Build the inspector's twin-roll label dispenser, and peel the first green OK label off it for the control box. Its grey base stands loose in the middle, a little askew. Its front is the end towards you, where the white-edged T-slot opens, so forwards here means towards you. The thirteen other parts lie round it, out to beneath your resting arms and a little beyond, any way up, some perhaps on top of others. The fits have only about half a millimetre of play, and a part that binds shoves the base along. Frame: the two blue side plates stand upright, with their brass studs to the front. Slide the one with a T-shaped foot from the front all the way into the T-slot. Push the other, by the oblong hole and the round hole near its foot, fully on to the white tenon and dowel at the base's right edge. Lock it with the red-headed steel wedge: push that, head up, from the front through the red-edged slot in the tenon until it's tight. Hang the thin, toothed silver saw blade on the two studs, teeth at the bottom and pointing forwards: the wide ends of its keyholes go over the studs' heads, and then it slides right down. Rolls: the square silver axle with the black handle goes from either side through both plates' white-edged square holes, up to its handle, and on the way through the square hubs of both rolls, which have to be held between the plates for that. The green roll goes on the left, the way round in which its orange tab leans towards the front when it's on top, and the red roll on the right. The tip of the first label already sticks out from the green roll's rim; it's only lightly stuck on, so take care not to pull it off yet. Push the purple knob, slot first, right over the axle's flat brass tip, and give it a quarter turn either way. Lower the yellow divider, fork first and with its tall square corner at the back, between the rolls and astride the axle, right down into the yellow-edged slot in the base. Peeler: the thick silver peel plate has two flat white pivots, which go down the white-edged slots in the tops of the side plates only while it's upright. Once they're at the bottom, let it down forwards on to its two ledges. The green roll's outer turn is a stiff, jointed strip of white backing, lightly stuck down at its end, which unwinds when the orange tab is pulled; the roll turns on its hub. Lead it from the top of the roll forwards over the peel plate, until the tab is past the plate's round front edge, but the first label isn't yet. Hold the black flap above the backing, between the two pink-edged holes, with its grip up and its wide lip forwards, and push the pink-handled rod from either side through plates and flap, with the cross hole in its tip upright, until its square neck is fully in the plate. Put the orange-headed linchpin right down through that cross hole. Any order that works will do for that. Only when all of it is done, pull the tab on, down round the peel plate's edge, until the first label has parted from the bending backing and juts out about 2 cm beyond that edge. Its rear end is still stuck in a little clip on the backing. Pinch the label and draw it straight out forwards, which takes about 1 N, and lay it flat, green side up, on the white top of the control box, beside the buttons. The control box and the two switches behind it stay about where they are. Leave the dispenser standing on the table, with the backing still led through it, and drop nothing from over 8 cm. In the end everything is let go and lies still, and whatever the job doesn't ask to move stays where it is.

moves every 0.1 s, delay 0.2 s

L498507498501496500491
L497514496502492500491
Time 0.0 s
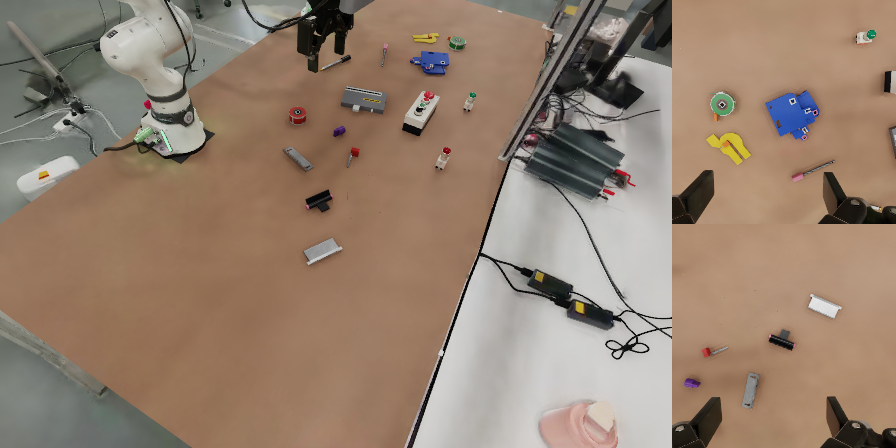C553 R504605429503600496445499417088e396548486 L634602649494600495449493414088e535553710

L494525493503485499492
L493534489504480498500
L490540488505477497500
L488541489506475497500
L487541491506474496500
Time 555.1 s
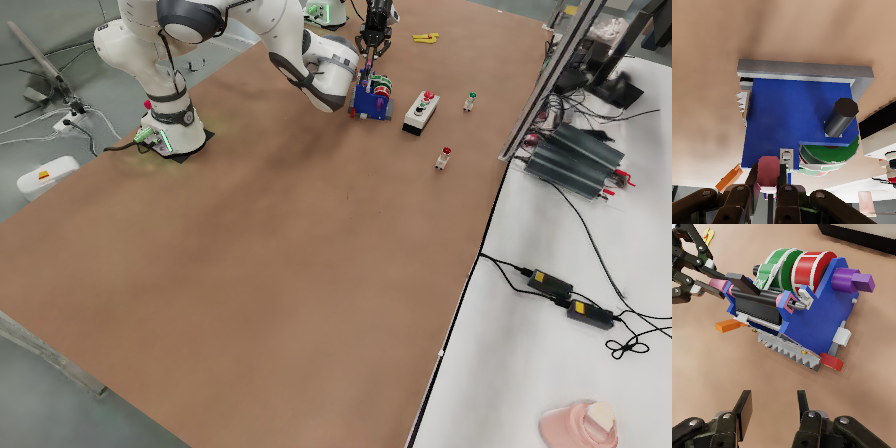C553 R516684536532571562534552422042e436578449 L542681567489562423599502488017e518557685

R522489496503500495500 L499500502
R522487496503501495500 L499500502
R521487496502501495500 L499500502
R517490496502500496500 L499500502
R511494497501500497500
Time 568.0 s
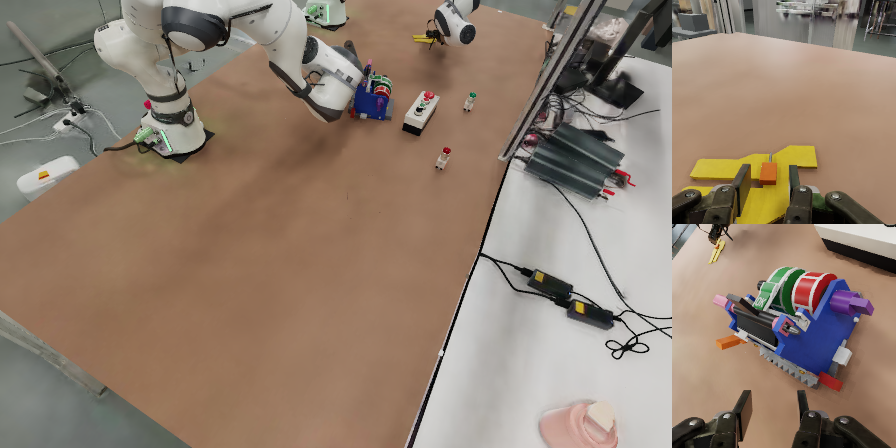C553 R521682535534568565537553424042e439581448 L627708693490544589599500512034e550598661

L495507509
L495506507
L495506507
L496506507
L496505505
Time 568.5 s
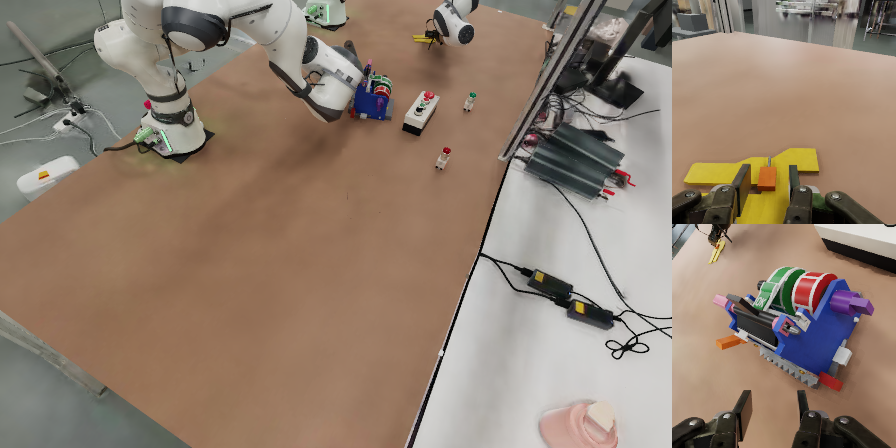C553 R521682535534568565537553424042e439581448 L627709695490544589599500512034e551598661

L496505504
L496504503
L496504502
L497504502
L497504502
L496502502
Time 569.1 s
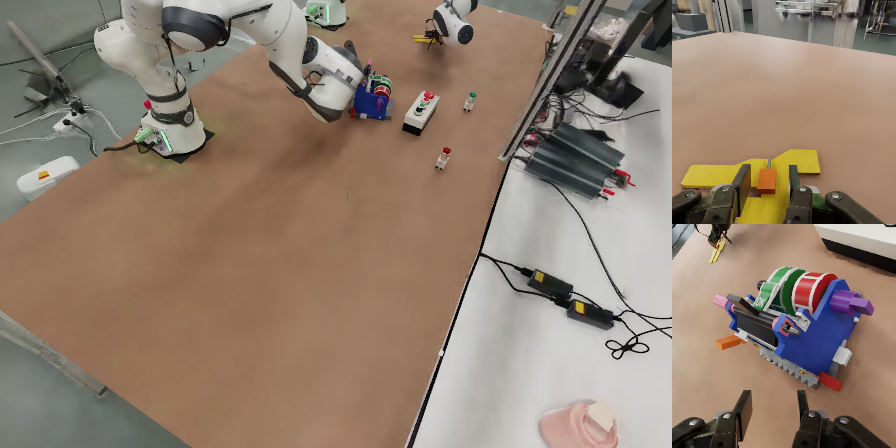C553 R521682535534568565537553424042e439581448 L627710696490544589599499511034e550598661

L496500501
L496497500
L497496499
L498496498
L499497499
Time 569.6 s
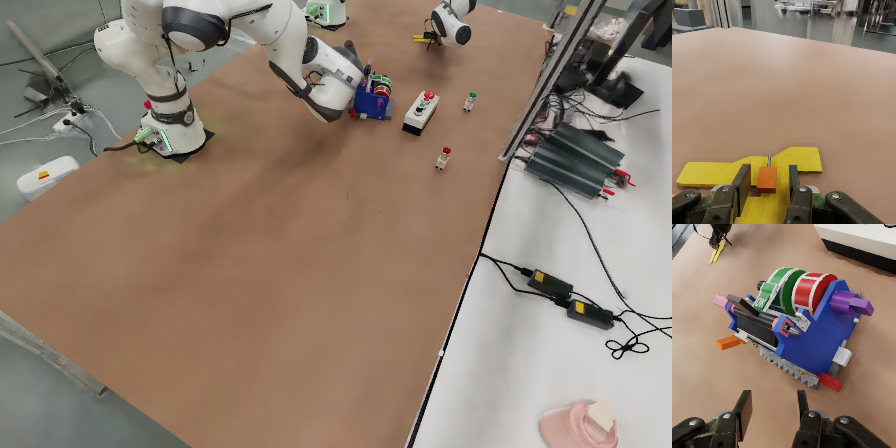C553 R521682535534568565537553424042e439581448 L626711697491544589599498511034e550598661

hold
hold
hold
hold
hold
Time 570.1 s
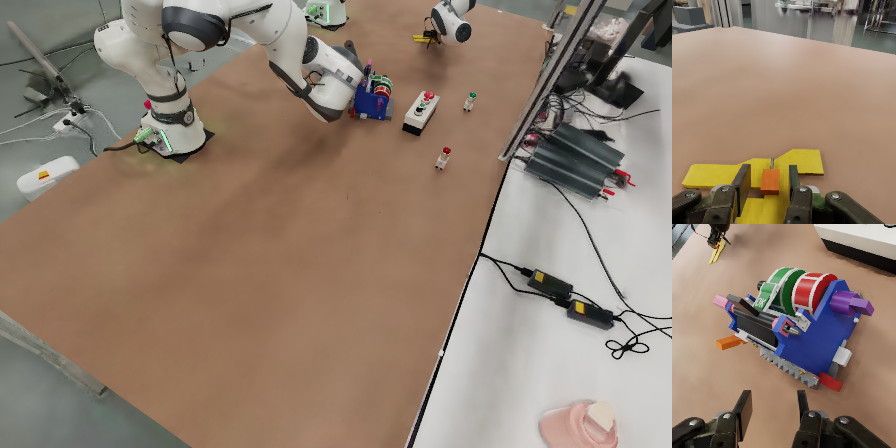C553 R521682535534568565537553424042e439581448 L626710697491545589599498511034e549596661

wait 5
L501502500
L501503500
L500503499
L500503499
L500503499
L500503499
L500503499
L500503499
L500503500
L501502500
hold
hold
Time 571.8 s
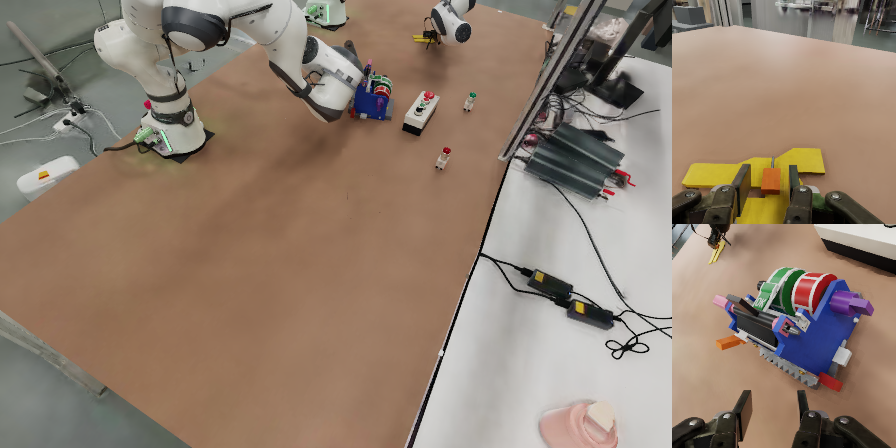C553 R521682535534568565537553424042e439581448 L626711697491545589599498511034e550596661

hold
hold
hold
hold
hold
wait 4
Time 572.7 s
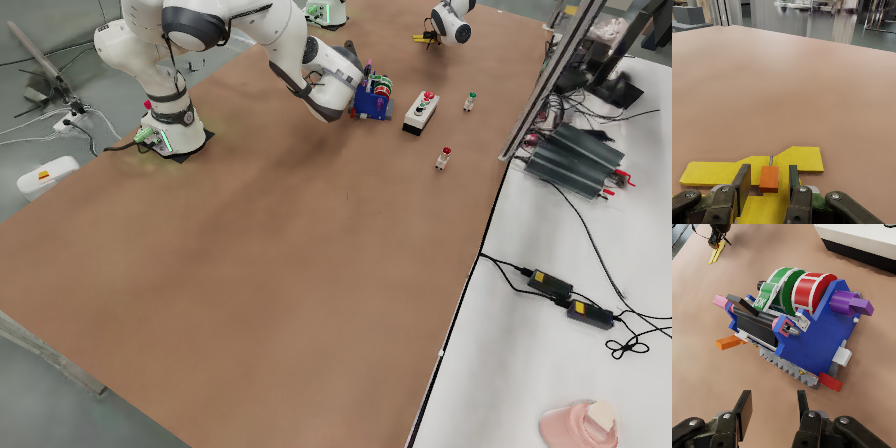C553 R521682535534568565537553424042e439581448 L626711697491545589599498511034e550597661

L499499500500500500466
L499499500500500500466
L499498500500500500467
L499498500500500500484
L499498500500500500486
L499498500500500500486
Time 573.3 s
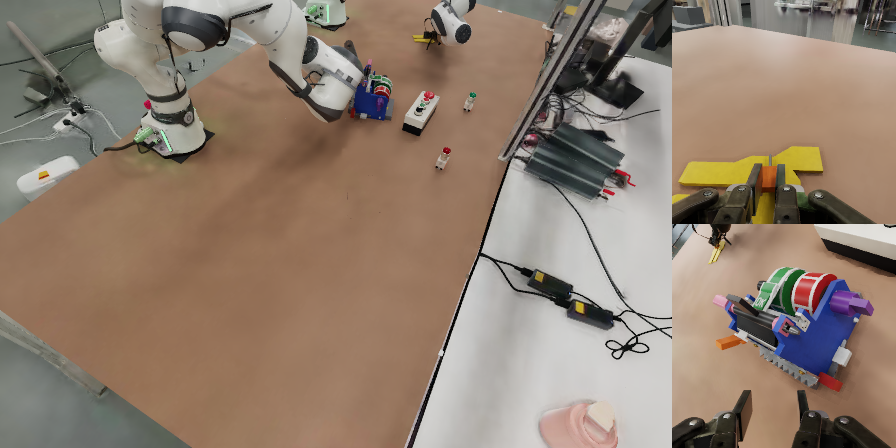C553 R521682535534568565537553424042e439581448 L626711697491545589599498511015e550597661

L499498500500500500486
hold
L499493500
L499487500
L497476497
L495467495
L493462492
L491460492
L491470495499501503490
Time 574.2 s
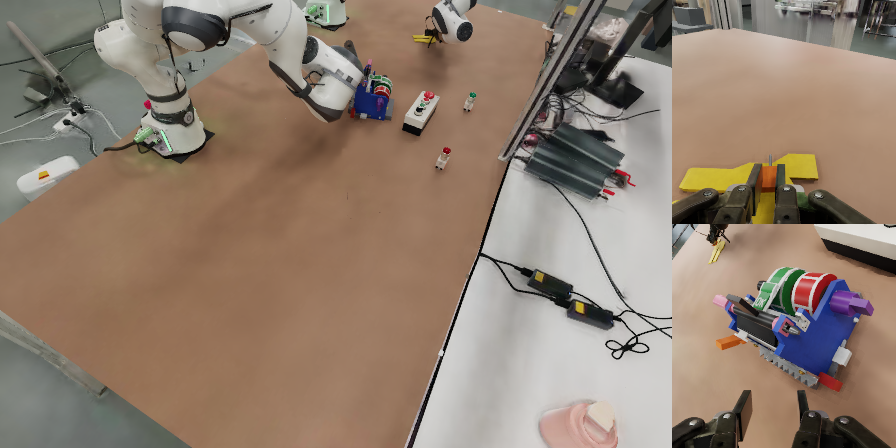C553 R521682535534568565537553424042e439581448 L627704695492545589599496512015e548595661

L492480500499501503490
L492490504499501504490
L492494506500501504490
L493495506500501503490
L494494504500501503490
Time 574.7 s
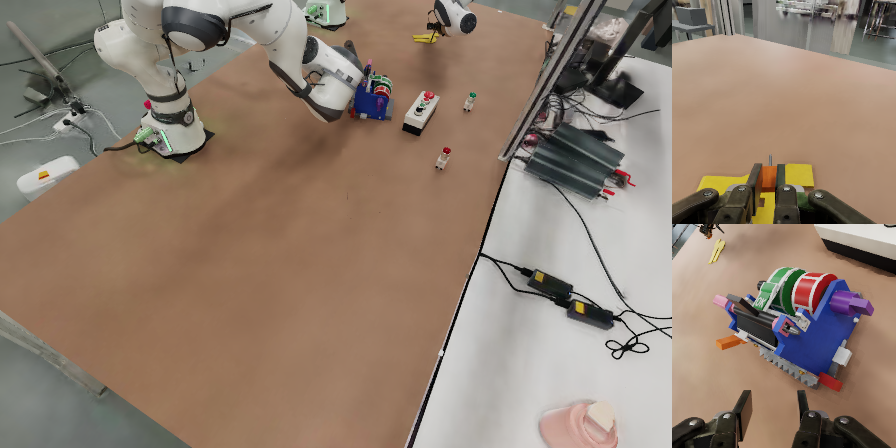C553 R521682535534568565537553424042e439581448 L626700694491545589599496512015e546591662

L495494503
L496494501
L497496500
L498497500
hold
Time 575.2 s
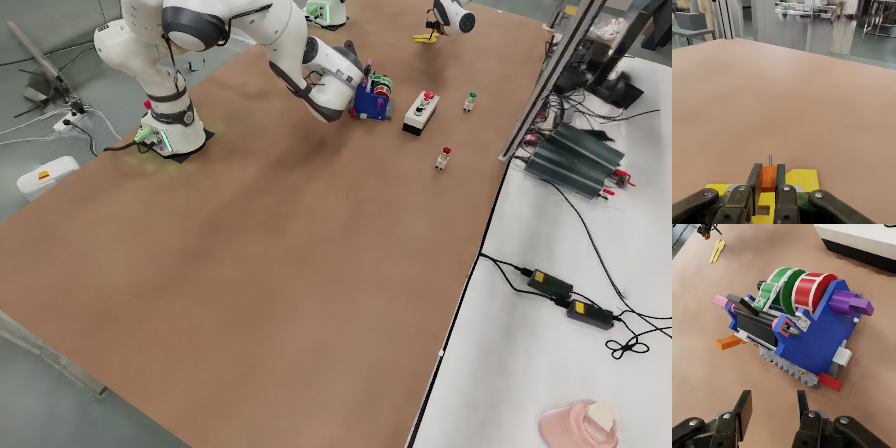C553 R521682535534568565537553424042e439581448 L625698695491545589599498511015e546590662

hold
L501502500
L502502500
L502502500
L502502499
L502502499
L502502499
L502502499
L495499489497501500490
L489497478493501500490
L482494466490501501490
L475491457486500501490
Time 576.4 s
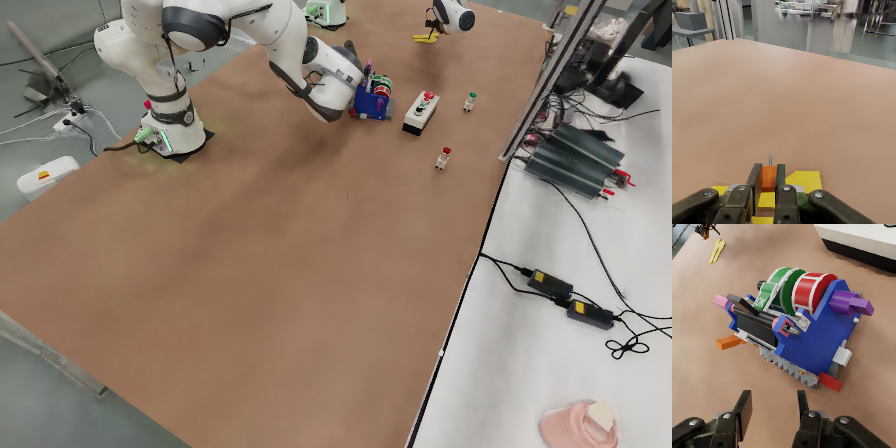C553 R521682535534568565537553424042e439581448 L624698694492545589599499510015e544588663

L469491454484499502490
L472494466486498503490
L470494468486498503490
L469496467485497504490
L467496461483498504490
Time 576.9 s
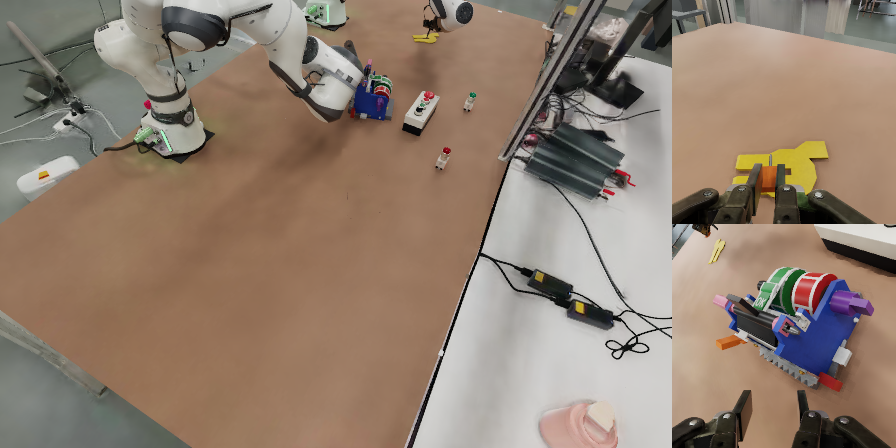C553 R521682535534568565537553424042e439581448 L618693678495556583600499507015e538581664

L472497466485498503490
L471495464485499503490
L470495462484498503490
L467495457483498503490
L472496464486498503490
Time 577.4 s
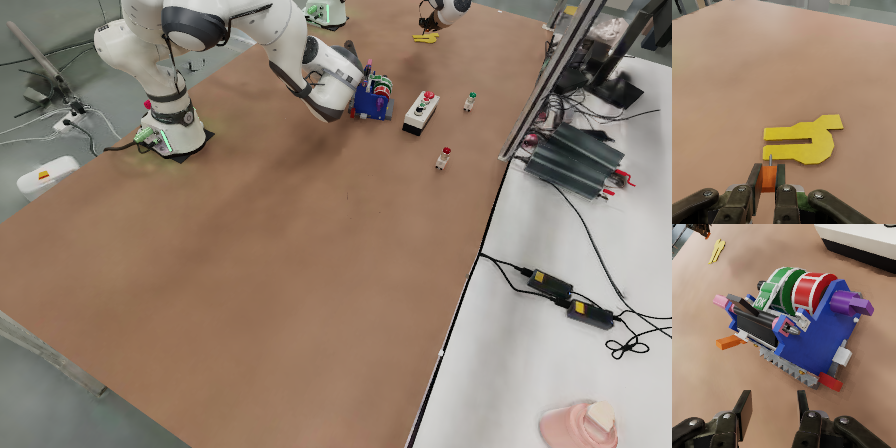C553 R521682535534568565537553424042e439581448 L610691666494566575600502506015e534575668

L471494463486498503490
L471494461485498502490
L469493457483498502490
L472494464485498502490
L471493463485498502490
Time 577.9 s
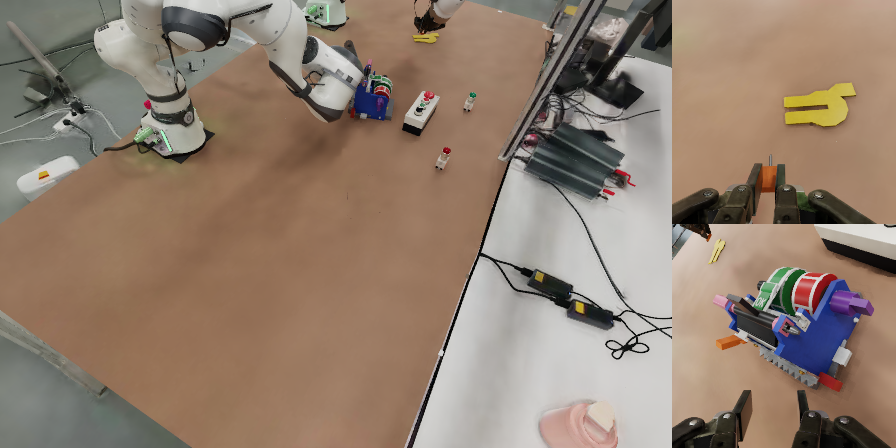C553 R521682535534568565537553424042e439581448 L604688654495575566600504503015e530570671

L470492461485497502490
L468492457484497502490
L472493464486497502490
L471492463486497502490
L470491460485497502490
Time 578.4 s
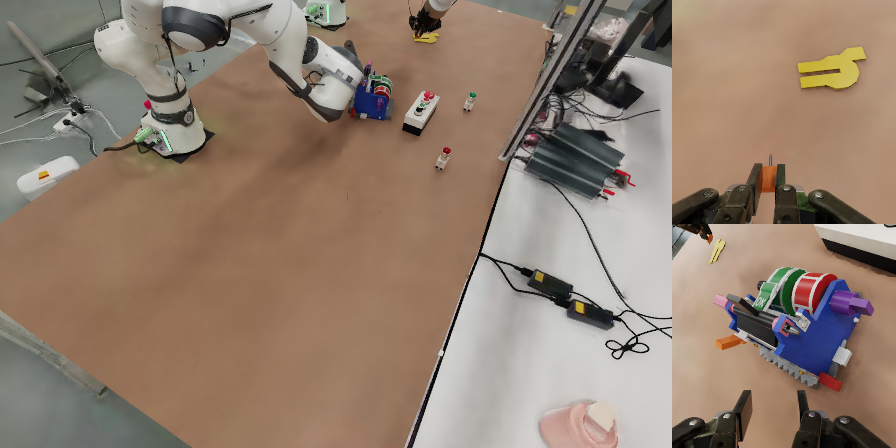C553 R521682535534568565537553424042e439581448 L596685641495583556600506500015e527566674

L468490456484497502490
L472491463487497501490
L472490462486497501490
L471489460486497502490
L469488456484497502490
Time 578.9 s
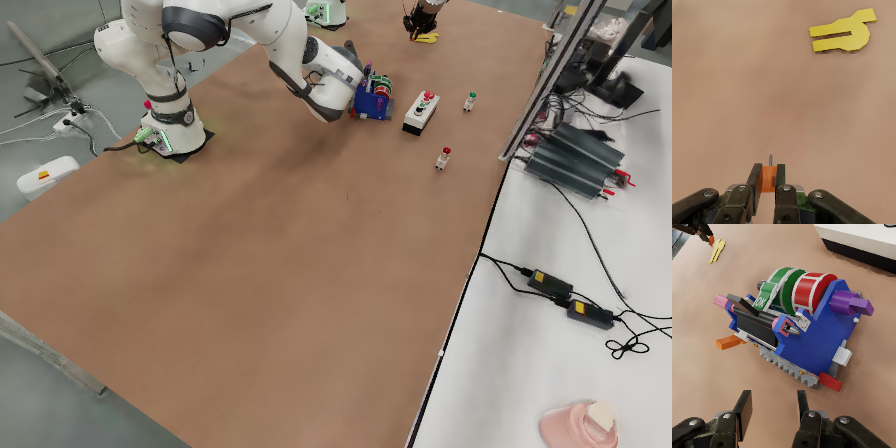C553 R521682535534568565537553424042e439581448 L589683628496589545600506497015e524563677

L473489464487497502490
L472489463486497502490
L471488461486497503490
L469487456484497503490
L473488464487496502490
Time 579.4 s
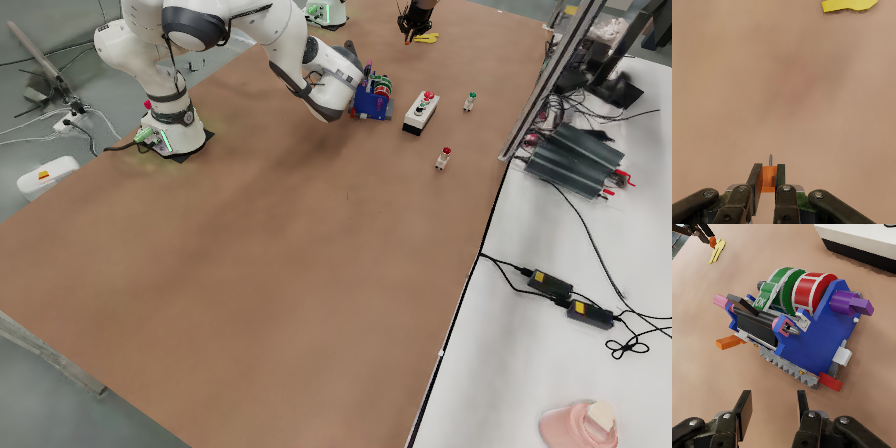C553 R521682535534568565537553424042e439581448 L581680615496595532600506493015e522561679

L472487463487497502490
L471487461486497502490
L469486456485497503490
L473487464487497503490
L473487464487497503490
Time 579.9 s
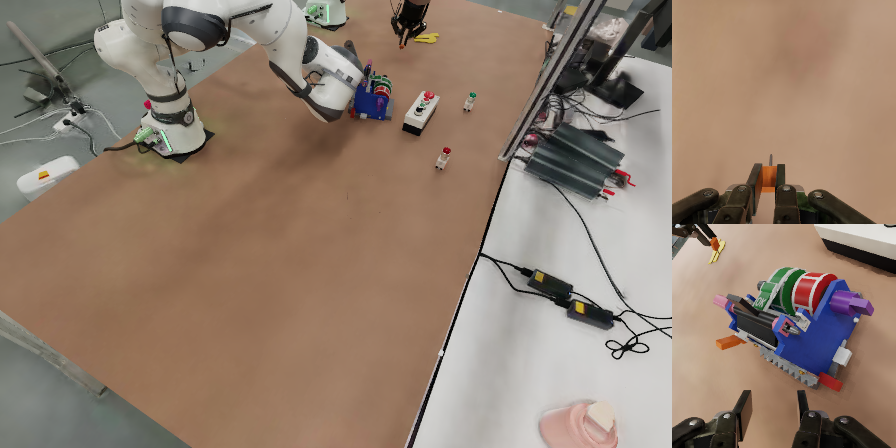C553 R521682535534568565537553424042e439581448 L574677601497598519599505490015e519560681

L472486461486497503490
L470484457485497503490
L473486464488497503490
L473485464488497503490
L473484461487497503490
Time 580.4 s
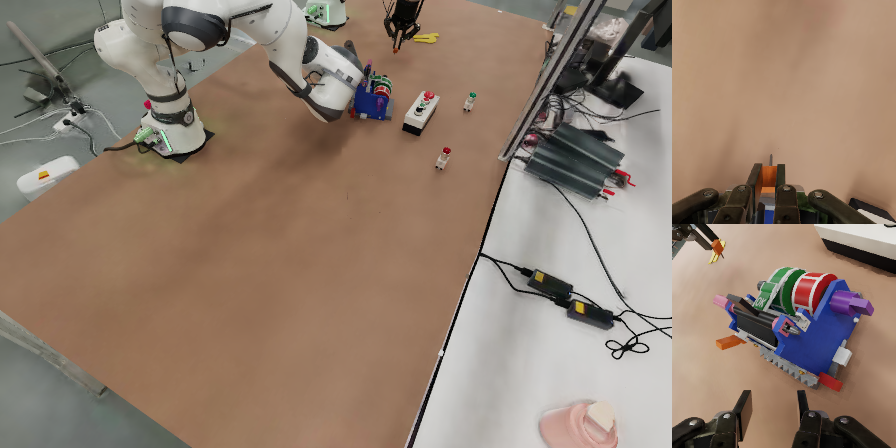C553 R521682535534568565537553424042e439581448 L565674587498600505599503487015e517559681

L472482456485497503490
L475484463487497503490
L475483462487497503490
L474483459487497503490
L472481455486498503490
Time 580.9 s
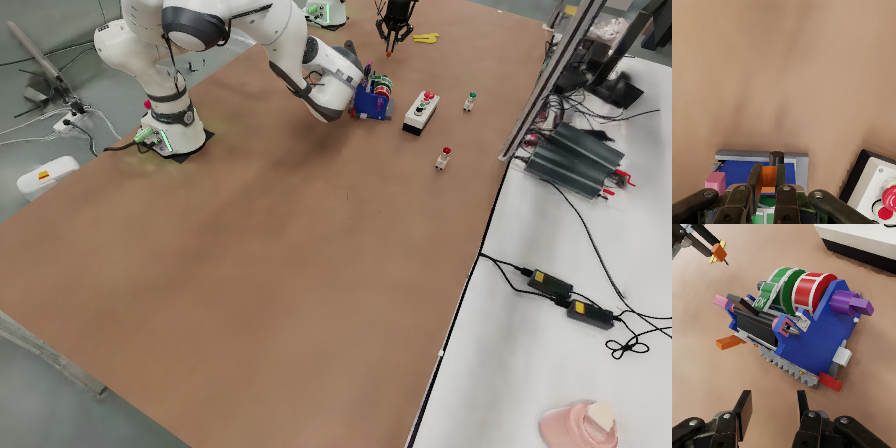C553 R521682535534568565537553424042e439581448 L558671575498600493599501485015e515559681

L476483462488498503490
L477483460488498503490
L477483457487498503490
L475483452486498503490
L481487462490498503490
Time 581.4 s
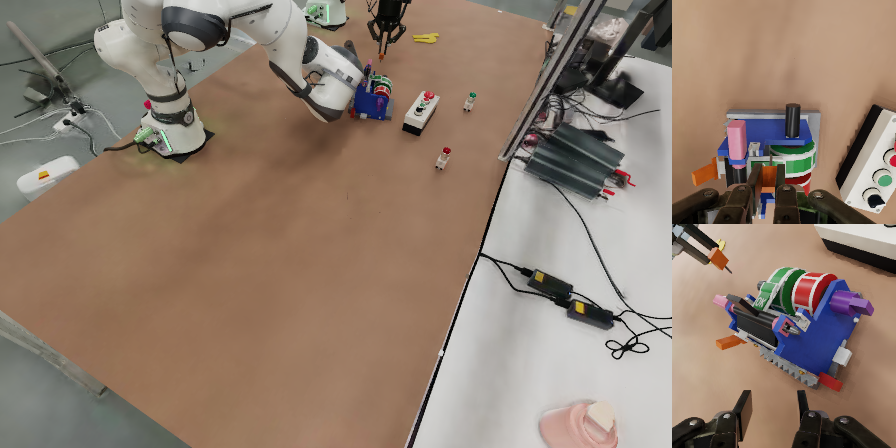C553 R521682535534568565537553424042e439581448 L550667563498598479599498483015e513559681

L481488460490498503490
L481489455488498502490
L483490455489498502490
L482494455489499502490
L483497457490499502490
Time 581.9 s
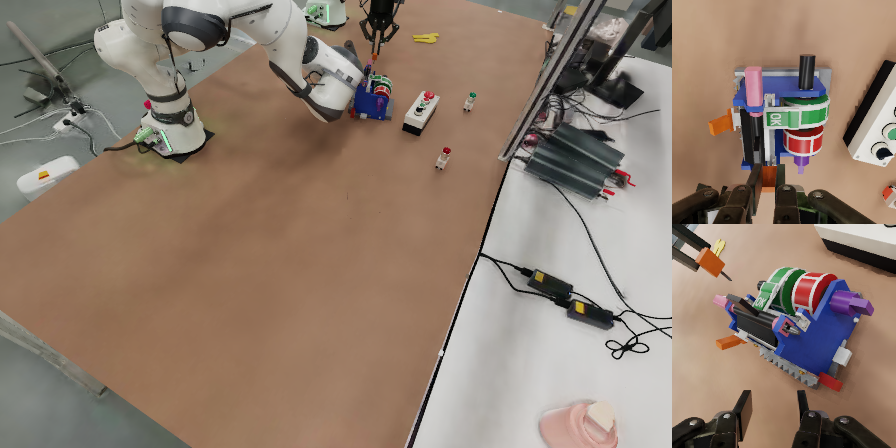C553 R521682535534568565537553424042e439581448 L543662552498595467598495482015e512560679

L486498459490499502490
L490505467492499502490
L494509474494498503490
L498511480496498503490
L499510482496498503490
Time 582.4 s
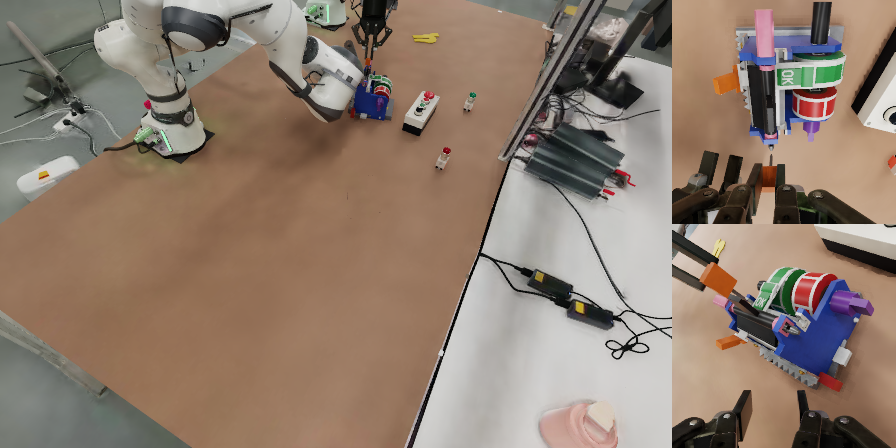C553 R521682535534568565537553424042e439581448 L537663543499592460598493481015e510562676

L499506483496498503490
L499505484496498503490
L499505485497498503490
L500506486497498503490
L500506486497498503490
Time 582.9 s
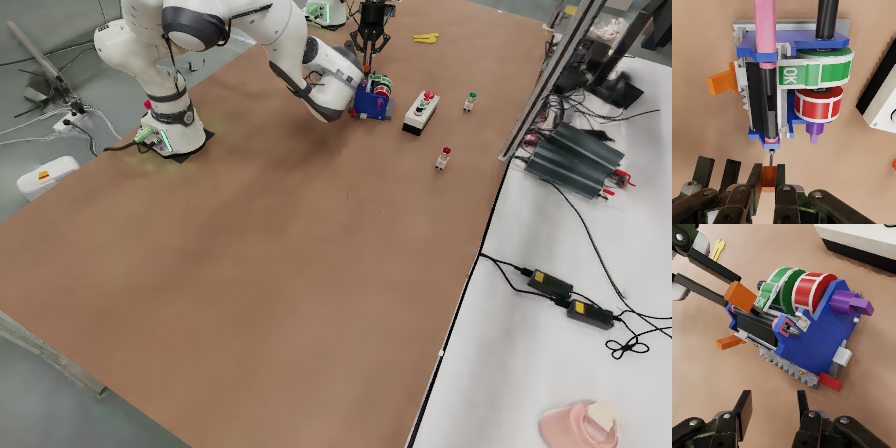C553 R521682535534568565537553424042e439581448 L537667542499591459598493482015e510564674

L500504486497498503490
L500501486497498503490
L500499486497498503490
L500498486497498503490
L500498486497498503490
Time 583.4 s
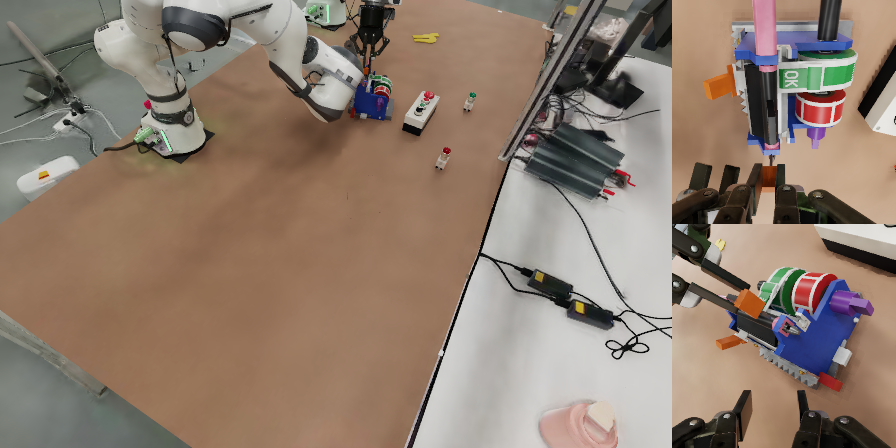C553 R521682535534568565537553424042e439581448 L537669541499591459598493482015e510565672

L501499488497499503490
L502500491
L502501495
hold
hold
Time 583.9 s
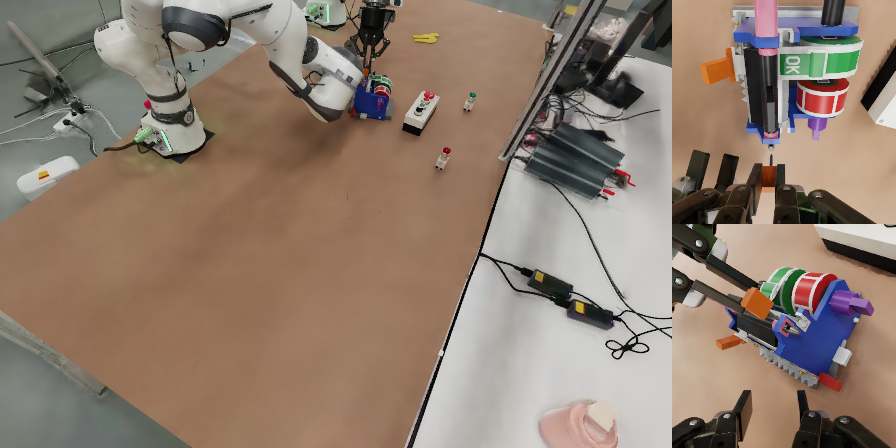C553 R521682535534568565537553424042e439581448 L537669538497590457598495483015e510566671

L498498501
L498498502
L499499502
L499499503
L499499503
L499499503
L499499503
L499499503
L499499503
L499500503
L499500503500500501490
L499501503
L499501503499500502490
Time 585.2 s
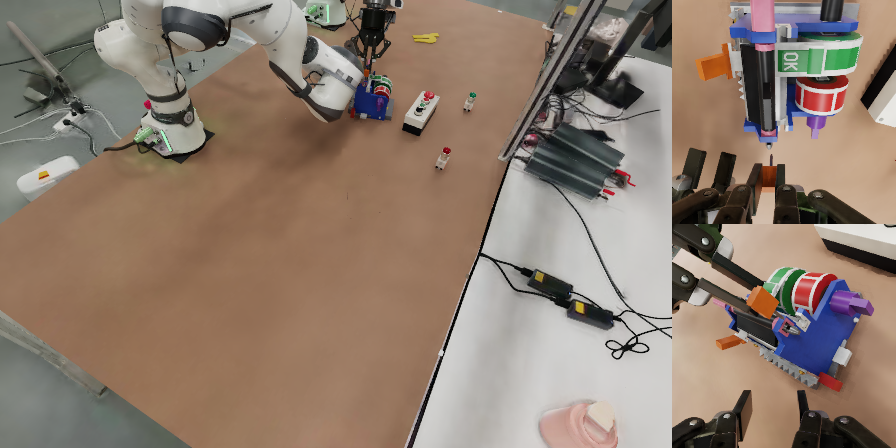C553 R521682535534568565537553424042e439581448 L537669538497590456598495483015e510566671

L499501503
L499501503
L500501504
L500500503499500502490
L500500503
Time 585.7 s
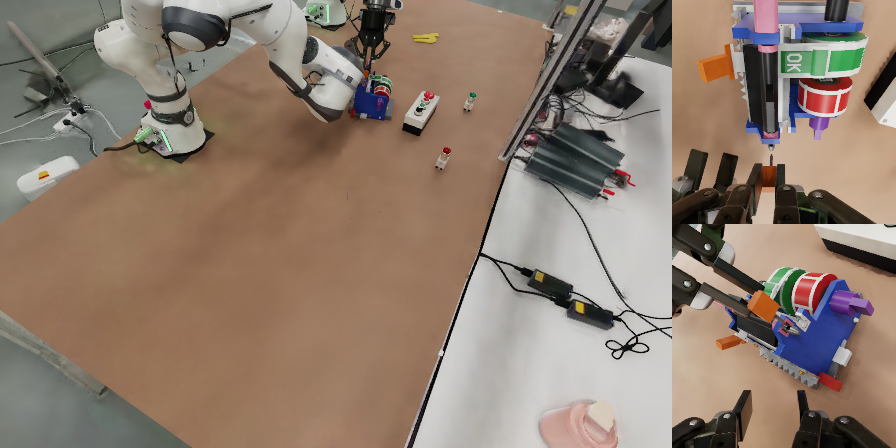C553 R521682535534568565537553424042e439581448 L537670538496590456599496483015e511566671

L500501503
L500502502
L500502502
L499502501
hold
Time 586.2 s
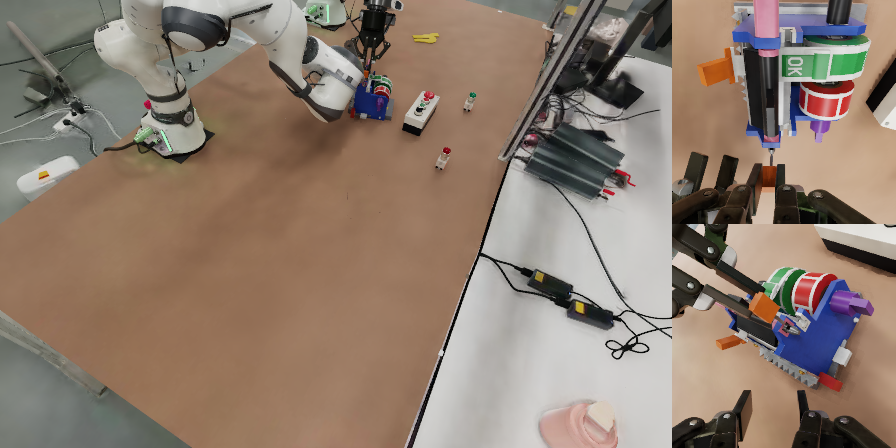C553 R521682535534568565537553424042e439581448 L537671538495589455599497483015e511566671

L500502500
hold
hold
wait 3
L501502499
L501503499
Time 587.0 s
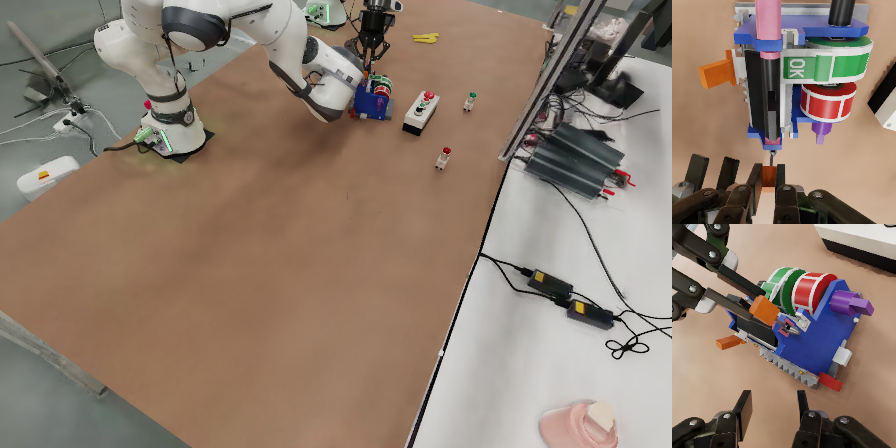C553 R521682535534568565537553424042e439581448 L537671539494589455599498483015e511566671

L501503499
L501504499
L500504499
L500504498
L500505498
